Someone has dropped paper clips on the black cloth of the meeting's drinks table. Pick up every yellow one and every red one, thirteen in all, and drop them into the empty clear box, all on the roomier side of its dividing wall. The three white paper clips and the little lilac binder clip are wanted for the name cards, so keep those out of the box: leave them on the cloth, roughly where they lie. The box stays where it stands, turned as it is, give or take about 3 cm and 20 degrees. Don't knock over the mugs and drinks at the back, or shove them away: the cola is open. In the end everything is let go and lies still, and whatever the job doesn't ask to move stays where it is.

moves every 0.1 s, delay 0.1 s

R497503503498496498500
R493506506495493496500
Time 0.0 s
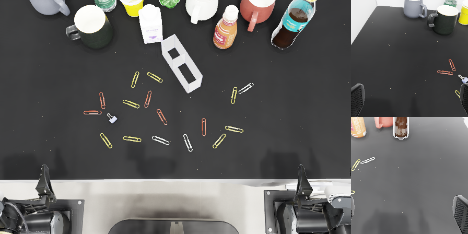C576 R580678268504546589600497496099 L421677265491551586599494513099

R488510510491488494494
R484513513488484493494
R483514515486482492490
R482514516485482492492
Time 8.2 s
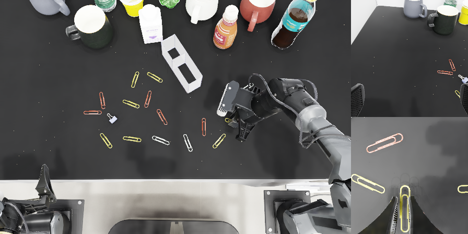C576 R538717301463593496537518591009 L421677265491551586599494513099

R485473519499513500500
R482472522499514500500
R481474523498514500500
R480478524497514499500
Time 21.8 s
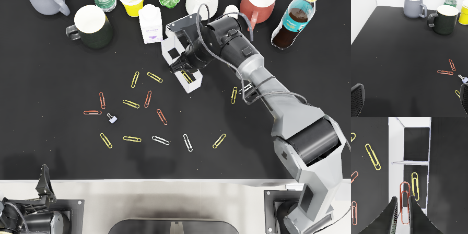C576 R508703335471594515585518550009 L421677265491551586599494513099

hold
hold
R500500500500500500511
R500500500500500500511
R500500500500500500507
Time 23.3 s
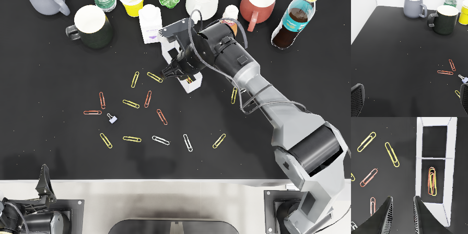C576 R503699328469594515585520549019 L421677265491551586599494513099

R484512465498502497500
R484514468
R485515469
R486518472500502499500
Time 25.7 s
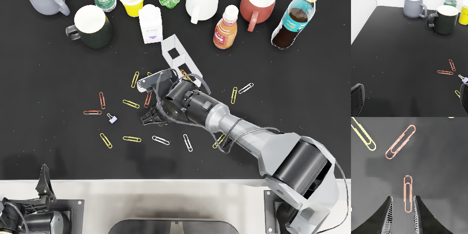C576 R492717307474596514588517545019 L421677265491551586599494513099

hold
R500509499499500500500
R499518499
R499521500
R498519500
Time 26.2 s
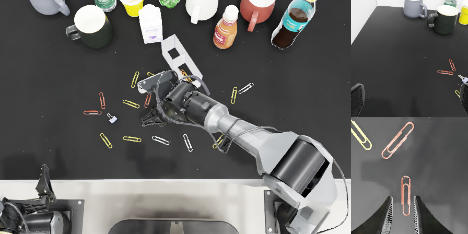C576 R492721307475596514588516544019 L421677265491551586599494513099

R498515500
R498513500
R498508500499499501495
R499508499499499500495
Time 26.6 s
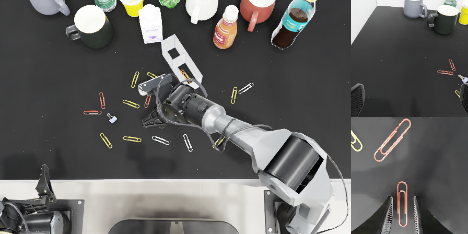C576 R492725307475596515588517545018 L421677265491551586599494513099

R501508498
R501508498
R501508498
R501508497
R501507498498500499492
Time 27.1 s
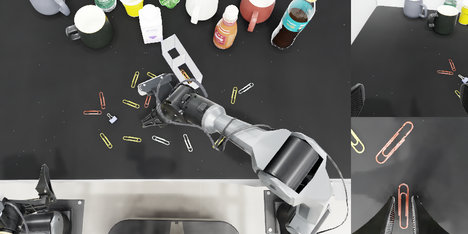C576 R492725307474595515588517545015 L421677265491551586599494513099

R501507498498500499492
R500502496
R498496494
R497485495
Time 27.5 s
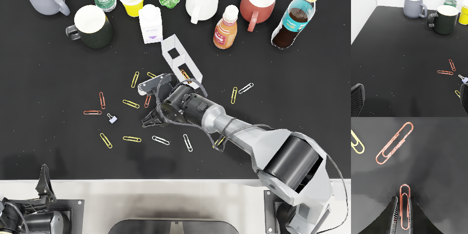C576 R491725307474595515587517546009 L421677265491551586599494513099

R497474496499500500500
R497476498
R497479502
R496480503502500503500
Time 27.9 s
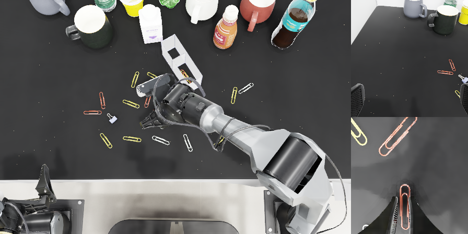C576 R492724305477597512588516546009 L421677265491551586599494513099

R496481503502500503500
R496481503502500503500
R496481503502501503500
R497485503502501502500
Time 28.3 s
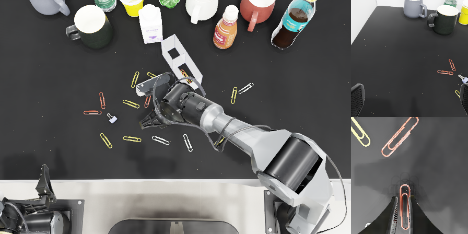C576 R491722306476596512587516546009 L421677265491551586599494513099

R499491502
R500496501
hold
hold
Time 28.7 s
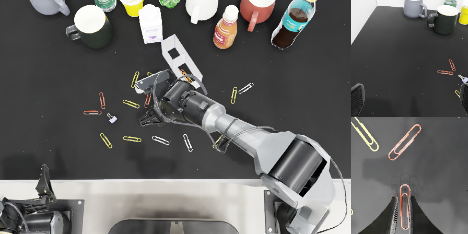C576 R491719306474596513588517545009 L421677265491551586599494513099

hold
hold
R500493504
R500486507501499500500
R505478514
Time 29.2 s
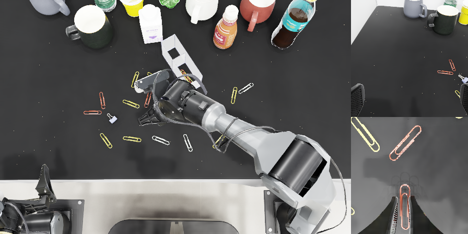C576 R490718306474596513588517545009 L421677265491551586599494513099

R510473520501498500500
R516472525
R519473526
R520475526500499501500
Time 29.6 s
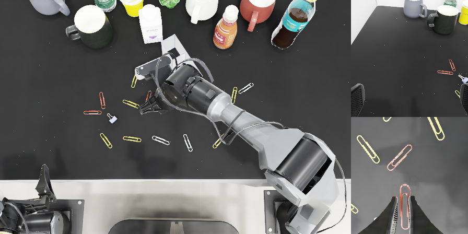C576 R492709313474595514587517547009 L421677265491551586599494513099

R520477526500498501500
R521479527501498501500
R521481528502498501500
R522487529502499501500
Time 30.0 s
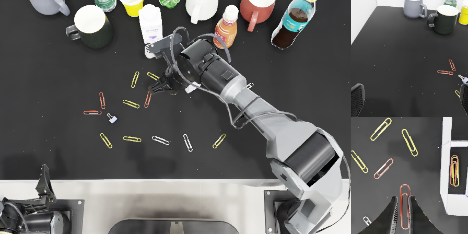C576 R498700323472595516586517548009 L421677265491551586599494513099

R521493527501499501500
R516500521
R512509516
R510515513
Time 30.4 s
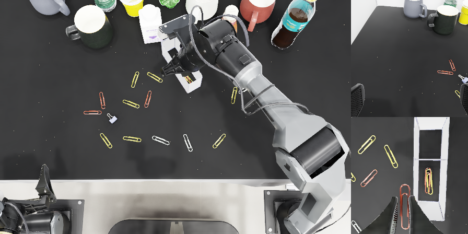C576 R504695331470594518586518549009 L421677265491551586599494513099

R509517511
R507515511
R505513509
R502513507499499500500
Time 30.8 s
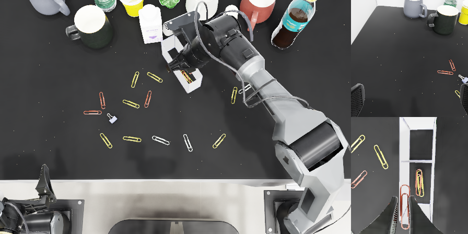C576 R507698334471594516586518549009 L421677265491551586599494513099

R501513506
R500515506
R501515506499499501500
R501516505
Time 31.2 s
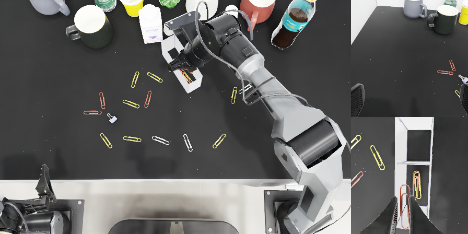C576 R508700335471594516585518550009 L421677265491551586599494513099

R502514503
R501512502
R501511502
R501511502
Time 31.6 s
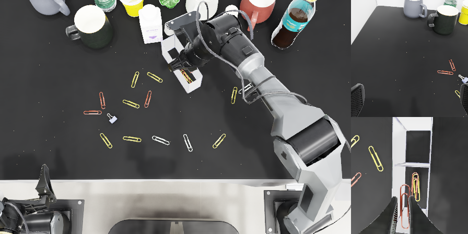C576 R508701336470594516585518550009 L421677265491551586599494513099

R501510502
R501510502
R501509501
R501505501
R500502500
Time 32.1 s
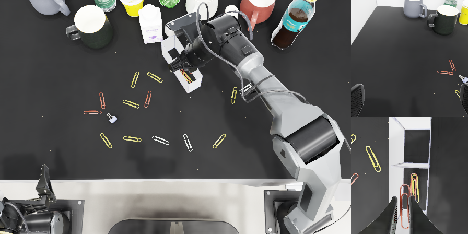C576 R508703336470594515585519550009 L421677265491551586599494513099

hold
hold
R500500500500500500512
R500500500500500500512
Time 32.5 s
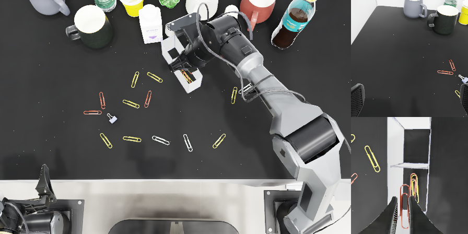C576 R508704336470594515585519550011 L421677265491551586599494513099

R500500500500500500507
hold
hold
hold
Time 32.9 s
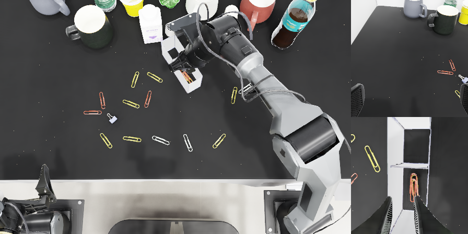C576 R508704336470594515585519550020 L421677265491551586599494513099

R496495495501496500500
R492490491502492500500
R484487482502488500500
R478485474502486500500
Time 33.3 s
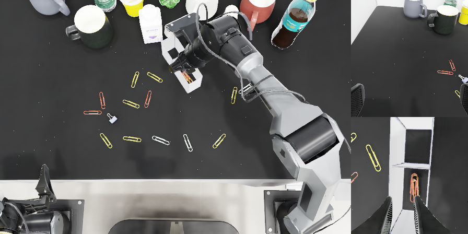C576 R507704335470594514583518553020 L421677265491551586599494513099

R473488467501484500500
R473492465500484499500
R474497465499484498500
R475500465499484498500
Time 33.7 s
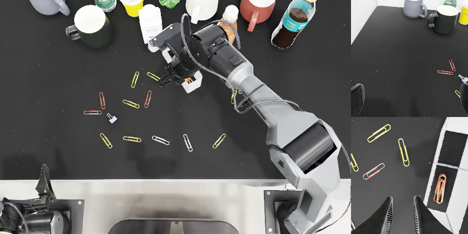C576 R499701327468594511573517567020 L421677265491551586599494513099

R476502465499484498500
R476503466499484498500
R476504466499484498500
R476507466499484498500
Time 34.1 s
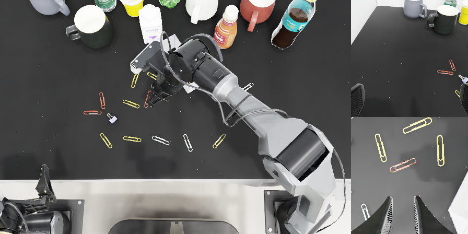C576 R490702316467594505560516578020 L421677265491551586599494513099

R477510466499483498500
R477513467498483497500
R476515468498484498500
R476515469499484498500
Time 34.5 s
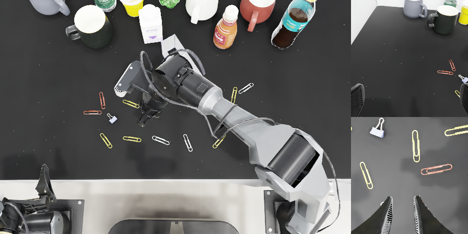C576 R483706306469595499545516588020 L421677265491551586599494513099

R476513470499484498500
R477511473500485499500
R482507481500489500500
R485506485500491500500
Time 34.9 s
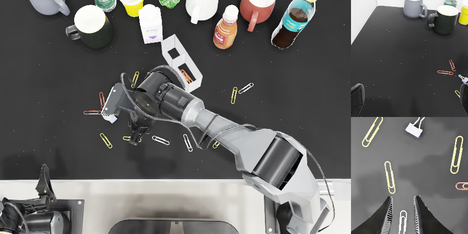C576 R477711296472596492530517594020 L421677265491551586599494513099

R486506488500493500500
R487506489501493500500
R489505490501494500500
R491502493501495501500
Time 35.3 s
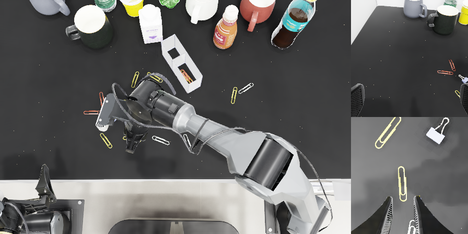C576 R474714292474596489523517596020 L421677265491551586599494513099

R493502497500497501500
R494503499
R495505499500498501500
R496506499
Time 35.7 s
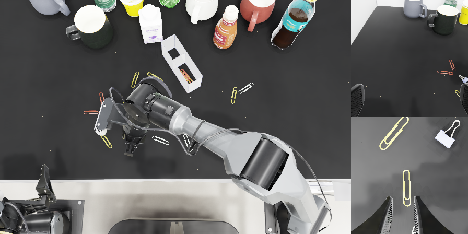C576 R473716291474596488520517596020 L421677265491551586599494513099

R497505499
R498503499
R499502498
R499501498
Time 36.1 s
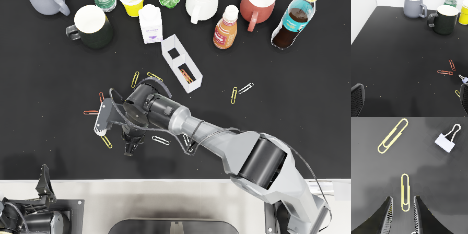C576 R472718291473596488519517597020 L421677265491551586599494513099

R499501498
R499501498
R499500498
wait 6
R499508499500499499500
R499516498
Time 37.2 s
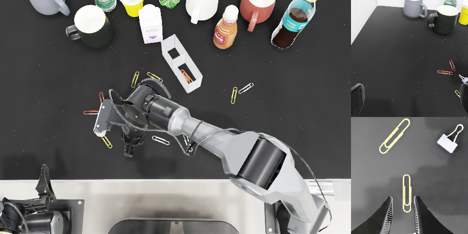C576 R471718291473596488519517597020 L421677265491551586599494513099

R499519499
R499518500
R499516501
R499514501
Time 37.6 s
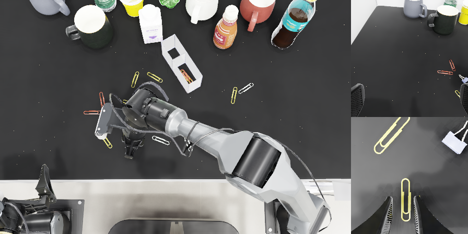C576 R471724290474596488518517597020 L421677265491551586599494513099

R500510500500500500494
R501508500500500500494
R502508499
R503508499
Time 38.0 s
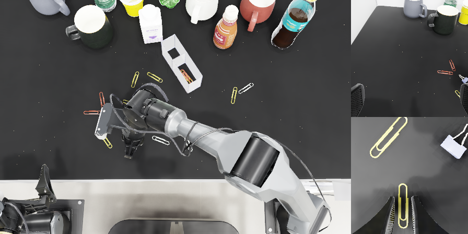C576 R470725291473596489518517597015 L421677265491551586599494513099

R503508499
R503508498
R503508498499500499493
R503508498499500499493
R504501499499502498500
R505495499499503498500
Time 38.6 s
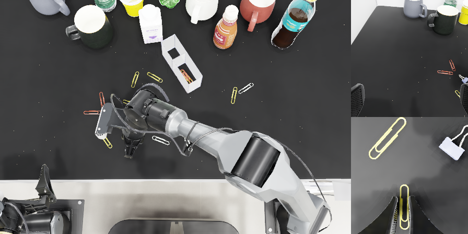C576 R470725291472595489518516597009 L421677265491551586599494513099

R509485504499507498500
R513476509499510499500
R512477509500508499500
R507478508501505501500
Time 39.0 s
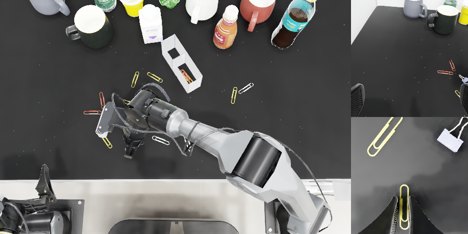C576 R472724291473596489524518595009 L421677265491551586599494513099

R503481507502502501500
R502484506
R501484506
R501484506502501502500
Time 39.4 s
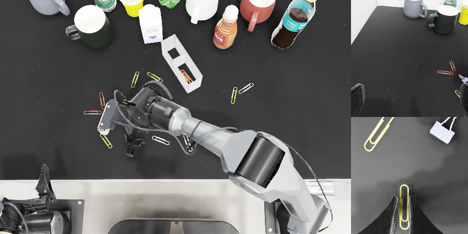C576 R473723292474596489526518595009 L421677265491551586599494513099

R500485506502501502500
R498488505502501502500
R498494503
R499498501
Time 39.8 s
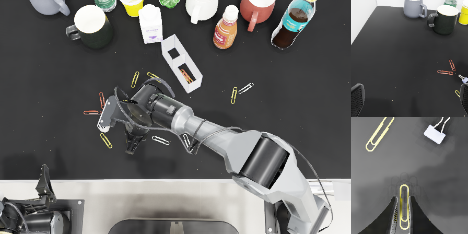C576 R473719293472596490527517595009 L421677265491551586599494513099

hold
hold
R505496506500504500500
R510493512500507501500
R517487520500511501500
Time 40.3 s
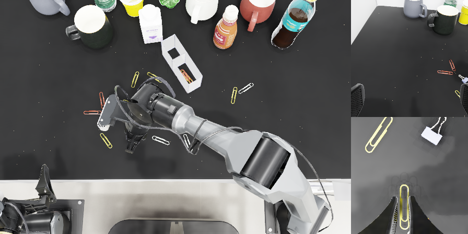C576 R473718294472596491529517594009 L421677265491551586599494513099

R523484524500513500500
R526484525499514500500
R527484525499513499500
R527484525499513500500
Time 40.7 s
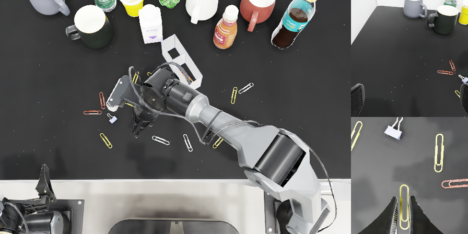C576 R478712302469595496540517590009 L421677265491551586599494513099

R526483525500513500500
R525481526501514501500
R524480527501514501500
R524481528501514502500
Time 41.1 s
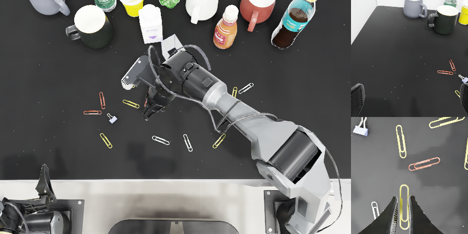C576 R488706312469595501555517582009 L421677265491551586599494513099

R524482528501514502500
R525484528502514502500
R525485529502514502500
R525489529501514502500
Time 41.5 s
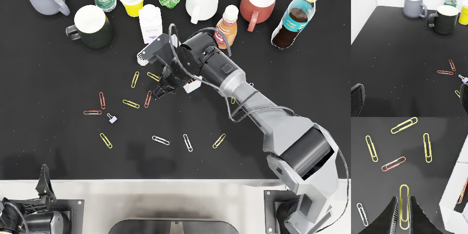C576 R496700322467594508568517572009 L421677265491551586599494513099

R524493527501513502500
R518496520501509501500
R514503516500507500500
R510507514499506500500
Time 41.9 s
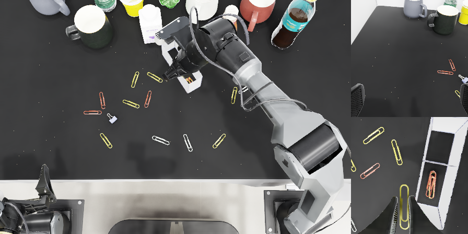C576 R504697330467594513576518562009 L421677265491551586599494513099

R509510512498506500500
R507513511498506499500
R505512508498504499500
R502512506499504500500
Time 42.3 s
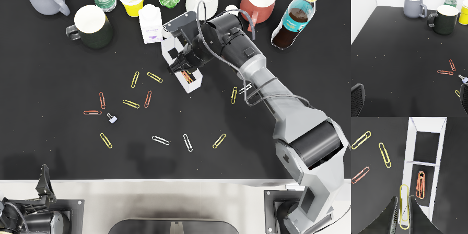C576 R507698334468594515580518557009 L421677265491551586599494513099

R501513505499504500500
R501515505499504500500
R501517504498504499500
R502518504498504499500
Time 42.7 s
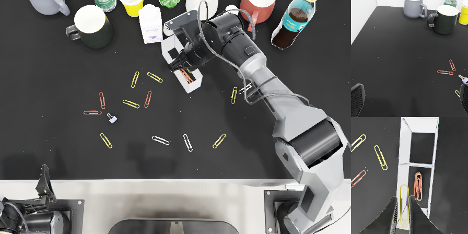C576 R507699335469594515582519553009 L421677265491551586599494513099

R501515503498503499500
R501513502
R500511501
R500510501
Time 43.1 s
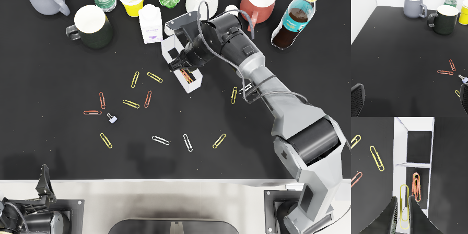C576 R508701335470594515584519551009 L421677265491551586599494513099

R500510501
R500510501
R500509501
R500505501
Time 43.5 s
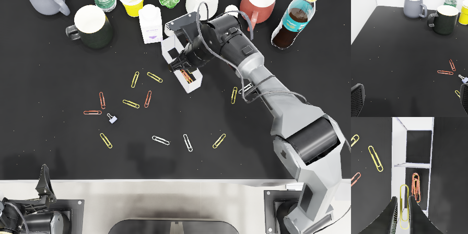C576 R508703336470594515584519551009 L421677265491551586599494513099

R500502501
hold
hold
hold
R500500500500500500511
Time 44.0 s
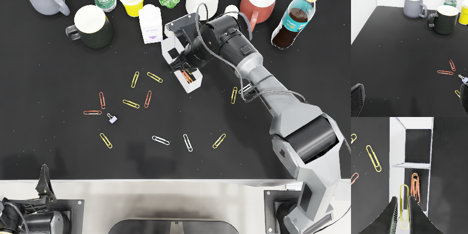C576 R508704336470594514584519550009 L421677265491551586599494513099

R500500500500500500512
R500500500500500500507
hold
hold
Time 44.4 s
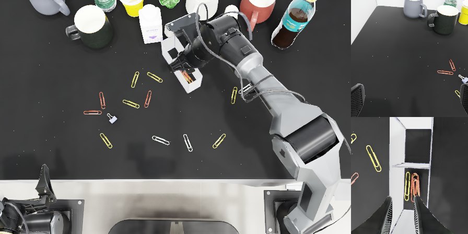C576 R508704336470594514584519550020 L421677265491551586599494513099

hold
R505494498500505500500
R509487495499511500500
R520485489498516500500
